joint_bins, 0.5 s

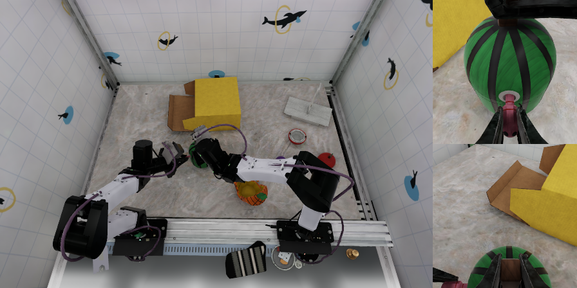R joints 64 101 60 11 26 14, 296 89 158, 76 47 -45, 53 -85 1, 15. L joints -11 66 18 9 40 26, 256 149 102, 48 -73 -48, -84 -55 0, 11. Camera -165 -14 946, 50 4 -87, 2 -100 -3

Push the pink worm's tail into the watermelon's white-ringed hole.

128 128 128 128 129 130 0 122 136 131 132 127 128 0
